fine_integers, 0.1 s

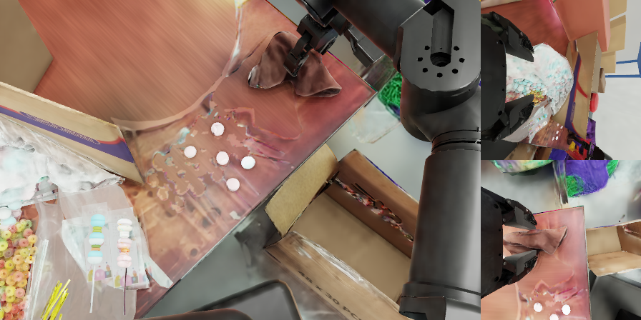R 532 -420 55, 0 0 -100, -34 94 0, 53. L 273 439 269, 75 -33 -58, -40 -92 0, 82. Camera 147 -47 863, 26 -19 -95, -35 -93 9
53197,-42039,5468,-5479,30909,36,5347,27292,43866,26949,25801,-5359,13278,8240

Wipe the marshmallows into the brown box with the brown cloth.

53136,-42085,5409,-5494,30896,25,4689,27292,43866,26949,25801,-5359,13278,8240
